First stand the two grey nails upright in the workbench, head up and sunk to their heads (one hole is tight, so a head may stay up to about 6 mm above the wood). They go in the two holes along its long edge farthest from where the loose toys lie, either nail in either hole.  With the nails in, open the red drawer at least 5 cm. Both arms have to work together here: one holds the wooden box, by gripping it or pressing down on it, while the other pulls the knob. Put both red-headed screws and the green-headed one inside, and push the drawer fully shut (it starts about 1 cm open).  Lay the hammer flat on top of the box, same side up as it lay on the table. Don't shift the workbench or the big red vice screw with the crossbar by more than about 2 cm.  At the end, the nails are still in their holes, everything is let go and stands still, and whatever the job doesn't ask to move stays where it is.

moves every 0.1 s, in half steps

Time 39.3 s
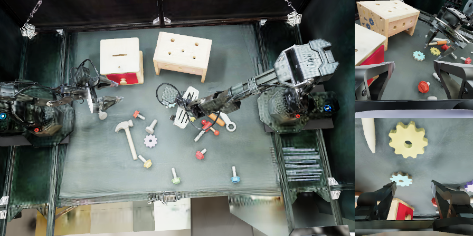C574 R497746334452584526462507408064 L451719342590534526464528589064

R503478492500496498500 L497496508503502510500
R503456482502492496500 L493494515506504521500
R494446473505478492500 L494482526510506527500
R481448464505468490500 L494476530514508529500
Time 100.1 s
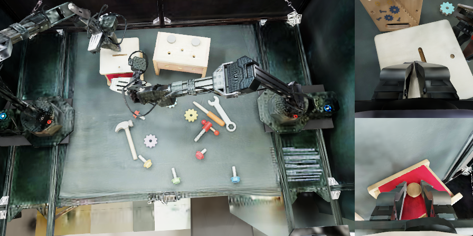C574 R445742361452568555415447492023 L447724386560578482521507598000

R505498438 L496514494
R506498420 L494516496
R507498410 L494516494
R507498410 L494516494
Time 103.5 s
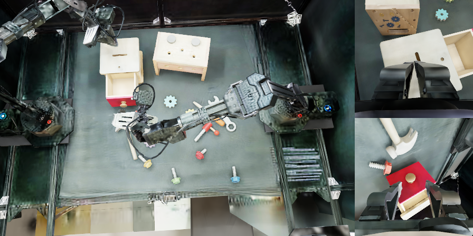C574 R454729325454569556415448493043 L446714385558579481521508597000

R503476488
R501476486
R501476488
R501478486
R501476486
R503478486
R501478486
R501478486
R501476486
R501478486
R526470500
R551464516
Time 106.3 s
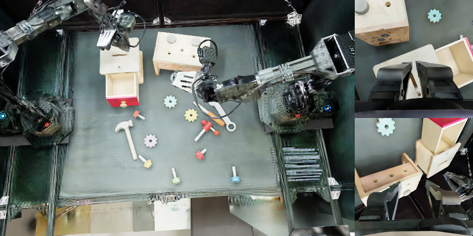C574 R503705350450567555417445493043 L459712377543587478532507594005

R575500544501502492500 L553510460508514525509
R577502544501502492500 L547516457508512525508
R575504544501502492500 L543520457510512525500
R575504544501502492500 L540526455510512527506
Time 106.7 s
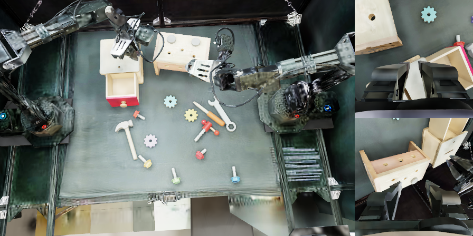C574 R515700357450567555417445492043 L467714370529594480537508593014

R575504544501502492500 L536532453510510527506
R571504542499502490500 L532534452512508527500
R546514528499502490500 L528540448514506529505
R523524514499502492500 L522548446516506531505
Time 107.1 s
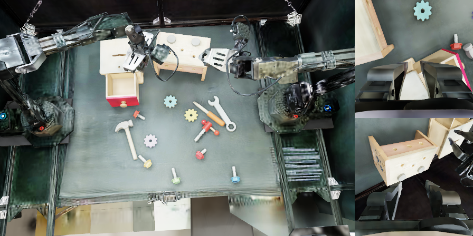C574 R525696363450567555417445493043 L472720361511598486539508592020

R508532503499502490500 L517542455514506525500
R504532500499500490500 L513544457516508525505
R502530502499500490500 L509544459516506525505
R502530502501502492500 L507542462516506523500
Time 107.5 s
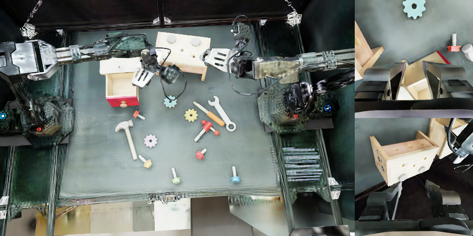C574 R525696363451567555417445493043 L474728353496600495540507591026

R502530502501502492500 L506528472511506515500
R502530502501502492500 L506522480511504511505
R502530502501500490500 L505522484511502511505
R502530502501500490500 L505522484511504509500
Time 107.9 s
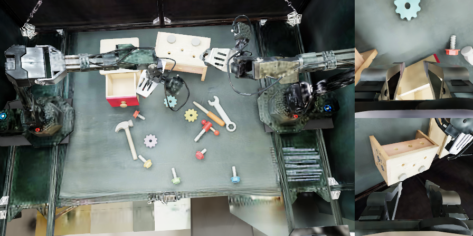C574 R525696363451567555417445493043 L475732349488599501541504591030

R502530502499502490500 L506518480509504509500
R502530502499502490500 L503514484508504507500
R502530502501502490500 L501514490508502507500
R502530502501500490500 L503512492508502507500
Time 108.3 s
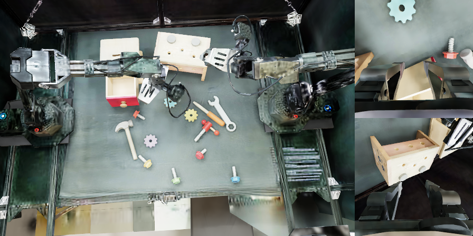C574 R525696363451567555417445493043 L475735346484599505542502591030

R500528502501500492500 L503512490508504507500
R500530502501500492500 L503510490508504505500
R502528502501500492500 L500508494506502502500
R502530502501500490500 L500504498
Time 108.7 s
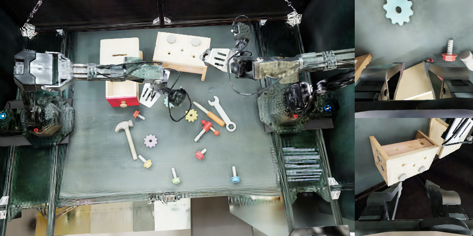C574 R525696363450567555417445493043 L476736345482598508543501590030

R502530502499502490500
R502530502499502490500
R502530500501500490500
R500528502501500492500
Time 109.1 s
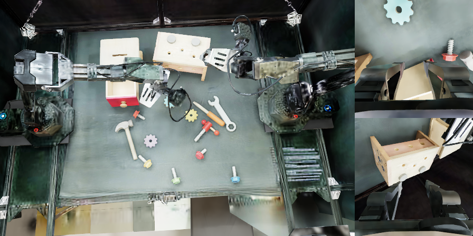C574 R525696363451567555417445493043 L476736345482598508543500590030

R500528502501500492500
R502528502501502492500
R502528502501502490500
R502530502501502490500
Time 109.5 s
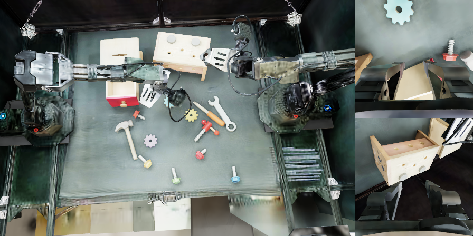C574 R525696363451567555417445493043 L476736345482598509543500590030

R502528502501502492500
R500528502501500492500
R500530500499500490500
R500530500499500492500 L488512473498500502500
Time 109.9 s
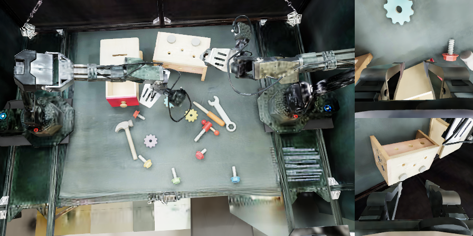C574 R525696363451567555417445493043 L475737345482598509543500590030

R500528500501500492500 L476520448498500504500
R500528502501500492500 L478518448
R502528502501502492500 L476512442498500500500
R502530502501502490500 L472512440498498500500
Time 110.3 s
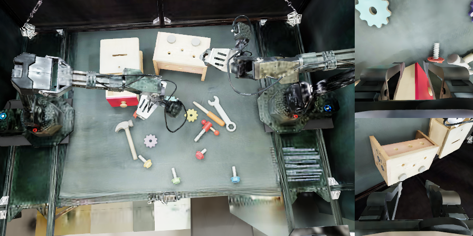C574 R525696363451567555417445493043 L471742335478597508543502590030

R502530502501502490500 L478506452
R502530502499500490500 L480514452498502500500
R500530500499500492500 L477524458496500500500
R500528500499500492500 L480538470
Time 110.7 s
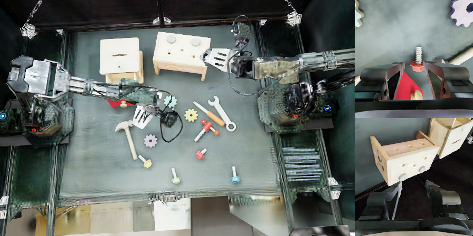C574 R525696363451567555417445493043 L467746327477597507543503590030

R500528500501500492500 L485546483
R500528502501500492500 L490540495
R502528502501502492500 L490538499500500502500
R502530502501502490500 L492526499
